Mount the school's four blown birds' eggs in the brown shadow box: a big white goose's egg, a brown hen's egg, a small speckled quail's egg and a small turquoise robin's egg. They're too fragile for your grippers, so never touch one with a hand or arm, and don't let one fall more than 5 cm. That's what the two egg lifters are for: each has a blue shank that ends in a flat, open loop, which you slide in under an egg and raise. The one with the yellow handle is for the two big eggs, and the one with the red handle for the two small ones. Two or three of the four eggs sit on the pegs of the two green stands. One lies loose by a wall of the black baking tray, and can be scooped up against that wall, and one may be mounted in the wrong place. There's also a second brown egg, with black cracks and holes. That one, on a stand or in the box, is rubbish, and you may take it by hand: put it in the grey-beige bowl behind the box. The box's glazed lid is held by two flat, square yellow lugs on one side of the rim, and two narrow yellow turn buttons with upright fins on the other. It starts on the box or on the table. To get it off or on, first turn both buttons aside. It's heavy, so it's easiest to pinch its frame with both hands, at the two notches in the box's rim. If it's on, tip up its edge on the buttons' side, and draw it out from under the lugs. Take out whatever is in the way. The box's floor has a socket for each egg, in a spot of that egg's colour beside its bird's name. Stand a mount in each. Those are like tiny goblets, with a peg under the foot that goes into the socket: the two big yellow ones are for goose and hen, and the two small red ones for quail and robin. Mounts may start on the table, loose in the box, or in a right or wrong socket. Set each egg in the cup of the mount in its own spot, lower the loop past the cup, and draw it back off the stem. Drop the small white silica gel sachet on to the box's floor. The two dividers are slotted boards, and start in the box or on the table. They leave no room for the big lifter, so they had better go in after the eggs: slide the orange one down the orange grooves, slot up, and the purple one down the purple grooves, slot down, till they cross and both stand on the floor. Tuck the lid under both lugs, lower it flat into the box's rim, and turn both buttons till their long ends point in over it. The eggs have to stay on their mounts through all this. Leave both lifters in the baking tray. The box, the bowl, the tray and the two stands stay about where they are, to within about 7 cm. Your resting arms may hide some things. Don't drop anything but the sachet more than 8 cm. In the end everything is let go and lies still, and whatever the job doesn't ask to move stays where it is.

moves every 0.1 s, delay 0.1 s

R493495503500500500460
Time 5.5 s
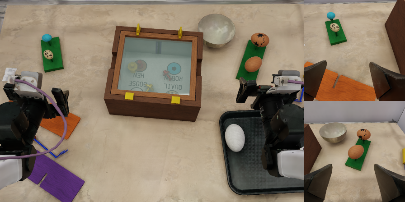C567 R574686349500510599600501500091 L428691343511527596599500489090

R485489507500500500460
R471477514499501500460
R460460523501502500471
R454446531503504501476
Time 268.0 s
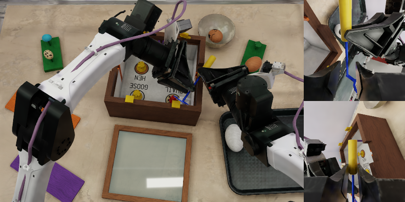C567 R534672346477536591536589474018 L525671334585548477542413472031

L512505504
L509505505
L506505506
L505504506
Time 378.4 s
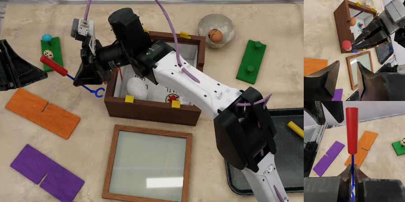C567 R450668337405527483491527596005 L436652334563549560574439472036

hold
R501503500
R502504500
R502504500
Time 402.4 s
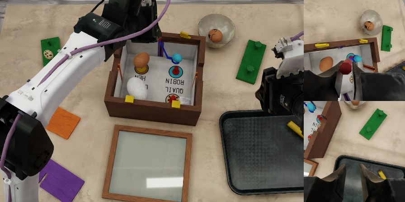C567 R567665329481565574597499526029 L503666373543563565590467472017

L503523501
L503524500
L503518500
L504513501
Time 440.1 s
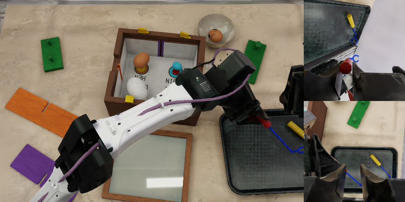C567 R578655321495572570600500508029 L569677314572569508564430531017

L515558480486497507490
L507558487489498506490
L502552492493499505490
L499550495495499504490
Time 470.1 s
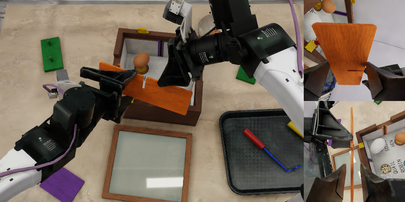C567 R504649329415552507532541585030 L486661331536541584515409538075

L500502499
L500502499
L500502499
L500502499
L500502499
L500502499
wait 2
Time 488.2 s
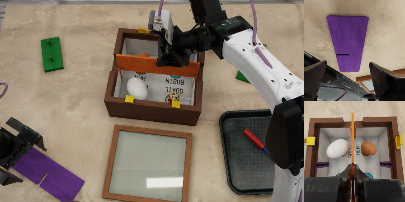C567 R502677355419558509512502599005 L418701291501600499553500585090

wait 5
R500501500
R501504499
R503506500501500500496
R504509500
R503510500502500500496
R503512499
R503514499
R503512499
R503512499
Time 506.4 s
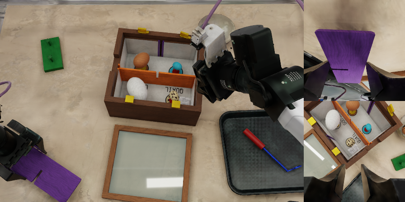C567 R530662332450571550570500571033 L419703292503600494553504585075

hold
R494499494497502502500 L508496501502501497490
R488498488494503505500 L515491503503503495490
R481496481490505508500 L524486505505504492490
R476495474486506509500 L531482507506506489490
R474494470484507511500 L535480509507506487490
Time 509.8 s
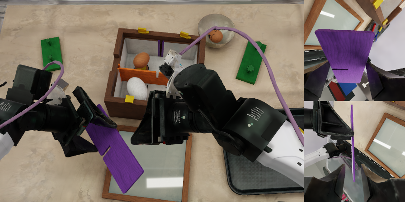C567 R493653295426564519567570524033 L472670302563576515560439553075

L511490509504501494490
L511490509504502494490
L511490509504502494490
L511490509504502494490
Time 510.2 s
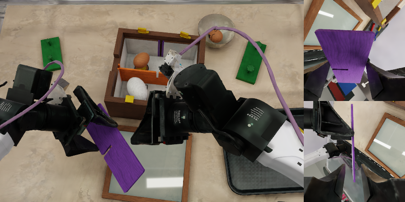C567 R493652295426564519567570524033 L472670302564575516559439553075

L509492508503501495490
L506495506502501496490
L503498503
L502499501
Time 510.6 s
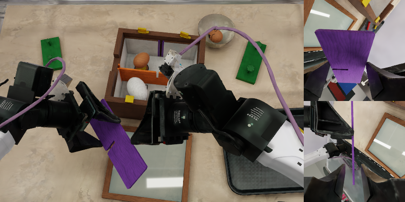C567 R493652295426564519567570524033 L474668304567572517557435550075

hold
hold
hold
hold
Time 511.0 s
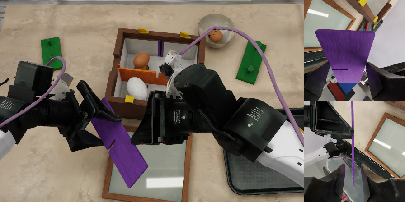C567 R493652295426564519567570524033 L475667305568571518556434549075

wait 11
R496504501
R492507502
R488511503
R484514505
R487512506
R487511507
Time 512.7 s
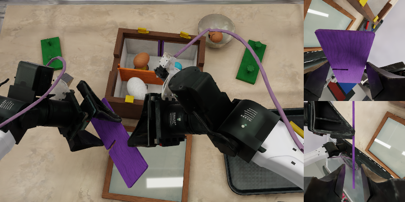C567 R491655295426564517567570525033 L475667304568571517556434550075

R489508508502502500500
R488508509502503500500
R490508508
R491509508500503499500
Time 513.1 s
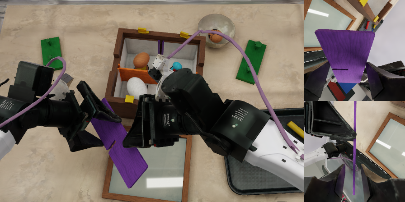C567 R488656295425564517566570527033 L475667304568571517556434550075

R491509508500503500500
R490510509
R490509508
R492507507
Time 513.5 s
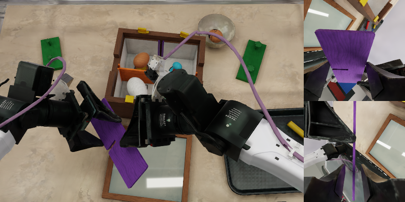C567 R486658296425564517566570527033 L475667304568571517556434550075

R494505506
R496504506500503499500
R497504506500503499500
R497504505
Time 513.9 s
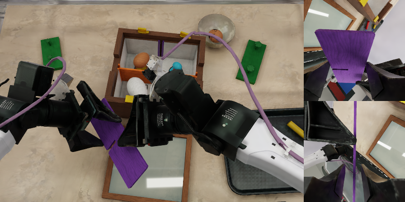C567 R485659296425564518566570526033 L475667304568571517556434550075

R498502503
R498499502
R499498501
hold
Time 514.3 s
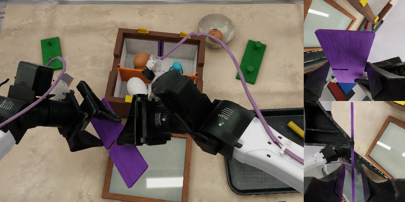C567 R485660297426565519567570525033 L475667304568571517556434550075

hold
hold
R500499500500500500467
R500499500500500500467
R500499500500500500478
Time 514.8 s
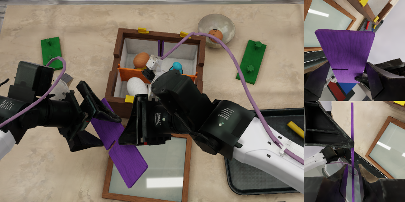C567 R485660297426565519567570525013 L475667304568571517556434550076

hold
hold
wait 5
L500500500500500500516
L500500500500500500516
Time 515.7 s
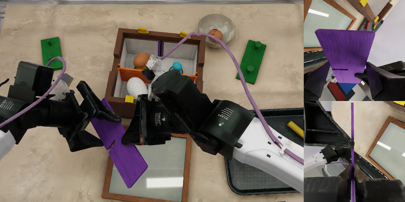C567 R485660297426565519567570524005 L475667304568571517556434550076

L500500500500500500513
hold
R500498500
R500497500
R500497500
R500497500
R499497501
R499497500
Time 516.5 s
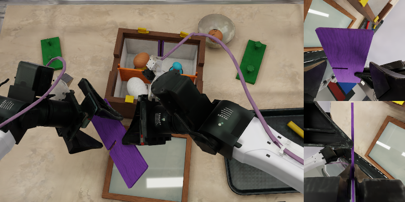C567 R485660297427565519568569524005 L475667304568571517556434550090

R499497500
R499497501
R500498500
hold
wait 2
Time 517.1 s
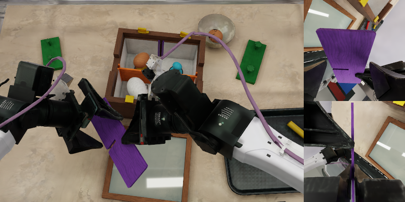C567 R485660297427565520568569524005 L475667304568571517556434550090

L492493499
L485487498
L476477498503500500500
L471469499506502500500
L477474505513508500500
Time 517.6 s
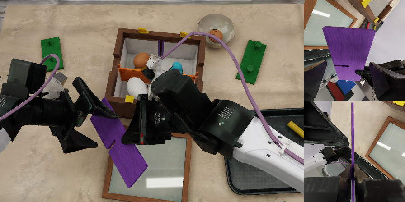C567 R485660297427565520568569524005 L471665305567572518556435551090

L486483511517513501500
R504497510503503498496 L493493516521516502500
R508495519506506495496 L494497522522516502500
R514491533509510490496 L494497527524515502500
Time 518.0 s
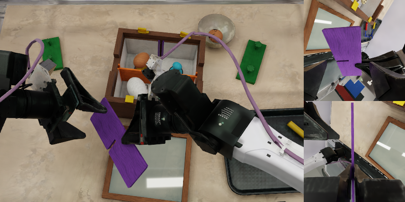C567 R485660298427565520568569524005 L466660308567571523561430537090

R517488544512514486496 L494494532527515502500
R516494538510512487496 L496493527523512501500
R519502539509513483496 L496492528523512500500
R523507540508514480496 L495492529524512500500
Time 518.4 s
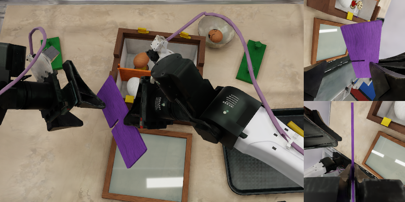C567 R487653307434567534575562524005 L465660313567569527567428517090

R519507535507512483496 L496492526521510500500
R520506538508513483496 L496492529523511501500
R523508537507513482496 L496492531525512501500
R523508545508515479496 L495491535527514501500
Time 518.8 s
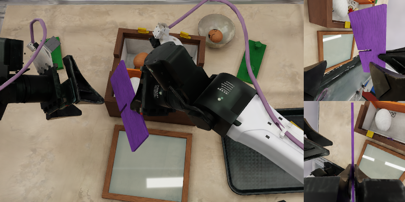C567 R490653316447572545584550520005 L464660319569565532569428500090

R525509551509517478496 L494492537529514501500
R523511540506514481496 L495491529524512501500
R525514539505514480496 L495490529524512501500
R526514541505515479496 L495489529525513501500
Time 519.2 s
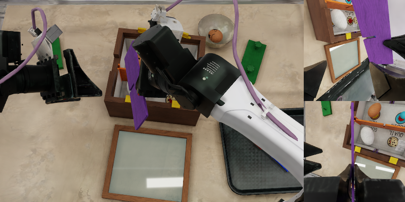C567 R493653328464575556593536512005 L462660326571561536570431480090

R522511536505513481496 L496490527522511500500
R524515539505514480496 L495492528523511500500
R527517539504515478496 L496491528524512501500
R525513535503513480496 L496491526522510501500
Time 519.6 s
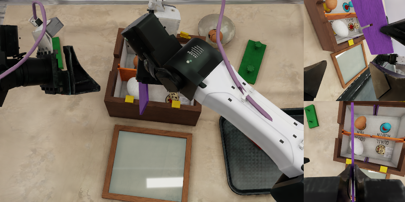C567 R496655339481576563597522503005 L461660331573556539568437463090

R525517535503513481496 L495490529524511501500
R528521530502512481496 L494490531526512501500
R523523520502509485496 L493489535529514501500
R518525512502506489496 L493489537530515502500
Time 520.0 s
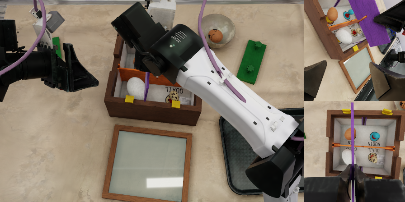C567 R498659348497575566599510494005 L460660337576551541565445447090

R515520505502504492496 L494489536531516502500
R513515504502503493496 L494488536532516502500
R511503504503503495496 L493488535532516502500
R510498505504503496496 L493488534531515502500
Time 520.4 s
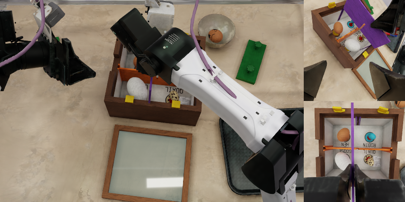C567 R500666350502576565600504491005 L459660346580544542559461429090

R510498504503503496496 L494488526525512501500
R510499503503503496496 L495489523523511501500
R509499502502502497496 L495489520521510501500
R508500501501501497496 L495489521521510501500
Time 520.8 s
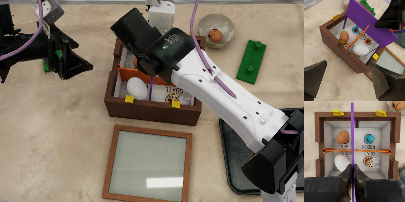C567 R501665351504574567599503490005 L458659352583538541552476418090

R505499500 L495491519518509500500
R504496500 L495492517516508500500
R502496500 L495492516515507500500
R502497499 L495492516515507500500
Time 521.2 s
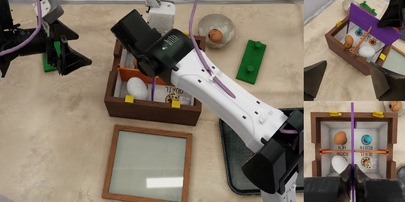C567 R502666351507574567599501490005 L457658356585534540546487412090

R501498499 L494492516515507500500
L495493513512505500500
L495494509510504499500
R499502499 L496494506507503499500
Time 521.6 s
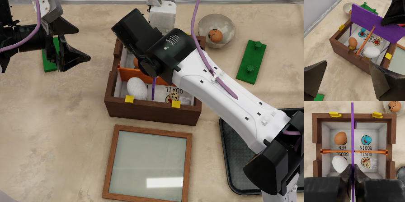C567 R502665351506573568599501490005 L457658359586532539542495410090

R500502499 L496494505506503499500
R500502499 L496495505505502499500
R500502499 L496495505505502499500
R500502499 L496497504503501499500
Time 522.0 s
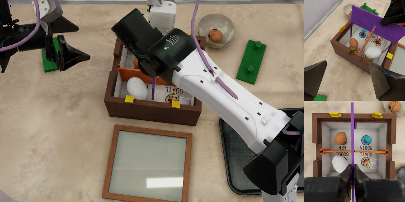C567 R502665351506573568599501490005 L457657360587531539541498409090

R500502499 L498498503
R500502499 L499498502
hold
hold
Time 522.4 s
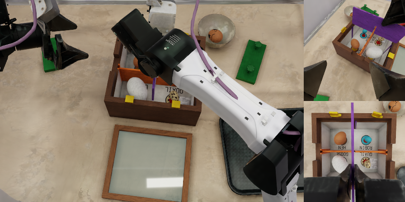C567 R503665351506573568599501490005 L456657361588529538540500408090

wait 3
R501502502500501501496
R503502504
R504503506500502501496
R503500507
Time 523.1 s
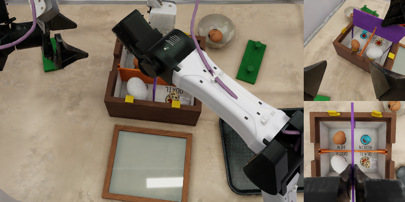C567 R503666351507574567599500489005 L456656361588529538540500408090

R500499506
R498499504
R496499503
R496499503
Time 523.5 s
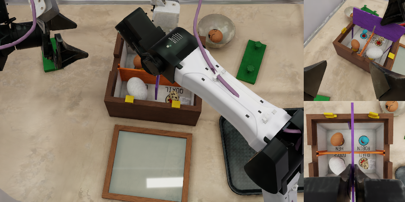C567 R505666352508574567599500488005 L456656361588529538540500408090

R496499502
R496499502
R496499502
R497499502
R498500502
hold
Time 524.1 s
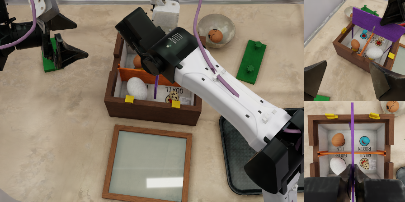C567 R504666352507574567599501488005 L456656361588529538540500408090

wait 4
R499502500
R499505501499500499496
R499507501
R499509501498501498496
R499512501498500498496
R499514501497500497496
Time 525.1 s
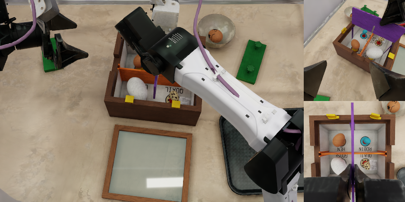C567 R504666352507573567599502488005 L456656361588529538540500408090

R499515502497501497496
R498517502497500497496
R499514501497500497496
R500510501
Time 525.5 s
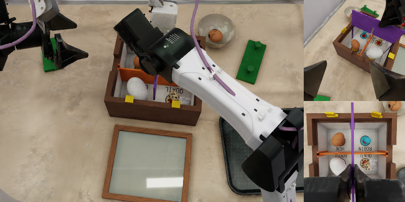C567 R504668352508574567599500488005 L456656361588529538540500408090

R499509501
R500500500500500500496
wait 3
R500498500
R500496500
R498494498500500501496
R496492496501499501496
R496493496
R498494497
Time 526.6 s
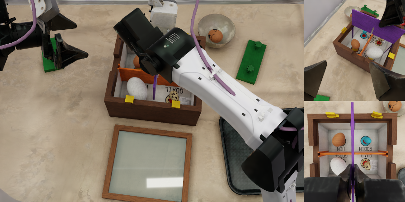C567 R503667352507574567599501488005 L456656361588529539540500408090

R498494497
R498494497
R499494497
R499494497
R499495497
R499495497
R500496498
R501497499
R501498500
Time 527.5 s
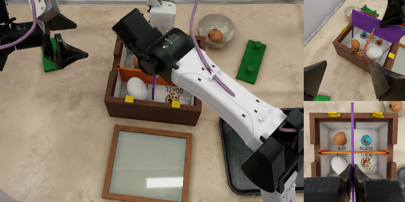C567 R503667352507574567599501489005 L456656361588529539540500408090

R501498500
R501497500
R501498500
R501498500
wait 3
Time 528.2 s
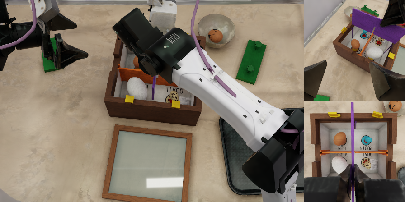C567 R503666351506574567599502489005 L456656361588529539540500408090

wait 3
R500503501
R500505501
R500508502499501499496
R500510502
R500512502498501498496
R500514502498500498496
R499516502498500497496
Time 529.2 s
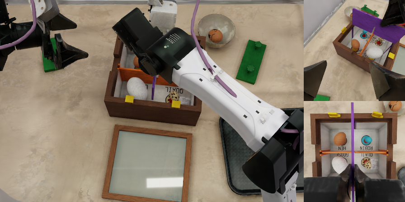C567 R503666352506574567599502488005 L456656361588529539540500408090

R499518503497500497496
R499518503497500497496
R499518503497500497496
R499518502497500497496
R499517502497500497496
R499517502497500497496
R499514502498500498496
R500507501
R501502500
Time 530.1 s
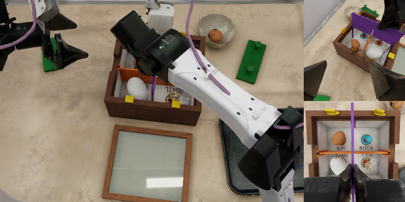C567 R502670352508575565599499488005 L456656361588529539540500408090

hold
hold
R503501500501500501496
R506502501503501503496
R506502501503501503496
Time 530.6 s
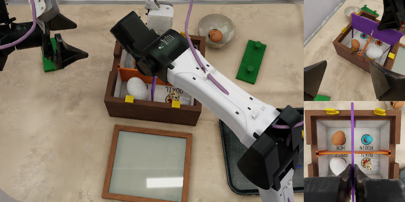C567 R502671352509575565599499488005 L456656361588529539540500408090

R504495500503501503496
R503486500503500503496
R503484499503500503496
R503484499503500503496
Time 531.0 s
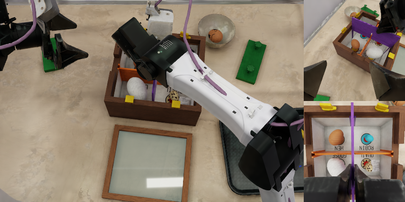C567 R503675352509576565599498488005 L456656361588529539540500408090

R503484499503500503496
R503485499503500503496
R502490500
hold
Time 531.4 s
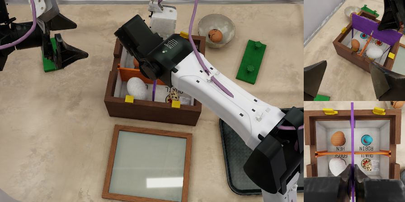C567 R503671352507574567599502488005 L456656361588529539540500408090

R499505501
R499506501
R499506501
R499505501
R499505501
R499505501
R499505501
R499505501
R499505501
R499505500
R499504501
R499504500
R499504500
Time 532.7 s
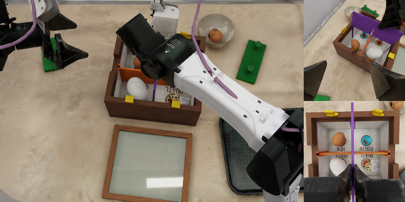C567 R503670352506574567599503488005 L456656361588529539540500408090

hold
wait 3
R501502500
R501504501499500499496
R500505501
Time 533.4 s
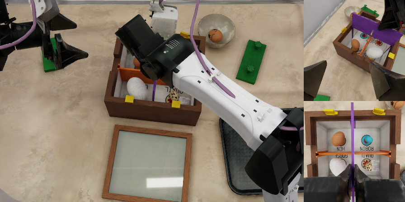C567 R503672352507574567599502488005 L456656361588529539540500408090

R500505501499500498496
R500504500
R501503500499500498496
R501503500
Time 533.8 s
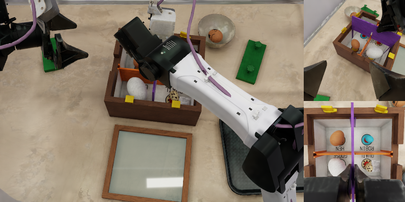C567 R503674352507575566599501488005 L456656361588529539540500408090

R501504501
R501504501
R502502500
hold
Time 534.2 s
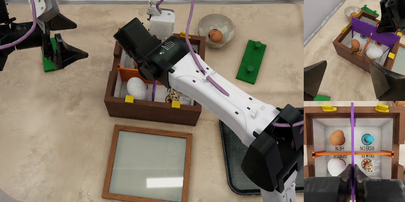C567 R503675352508575566599500488005 L456656361588529539540500408090

hold
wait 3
R502502499
R502504499
R502507498
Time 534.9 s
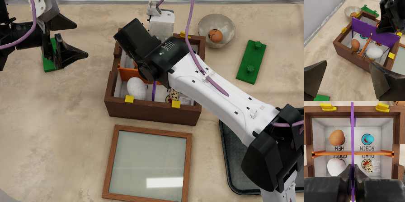C567 R503676352508575565599500488005 L456656361588529539540500408090

R502506498500500501496
R502506497
R502504498
R502499497
